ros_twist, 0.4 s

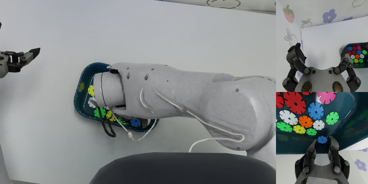R 298 42 44, -16 -14 -98, 17 -98 12, 30. L 458 347 219, 79 -21 -57, -27 -96 -2, 121. Camera 187 30 1020, 19 1 -98, 5 -100 0

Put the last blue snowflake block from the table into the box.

right_twist: {linear: {x: -0.004, y: 0.001, z: -0.028}, angular: {x: -0.01, y: 0.01, z: 0.02}}
right_gripper: {position: 0.019}
left_twist: {linear: {x: 0.000, y: 0.000, z: 0.000}, angular: {x: 0.00, y: 0.00, z: 0.00}}
left_gripper: {position: 0.121}
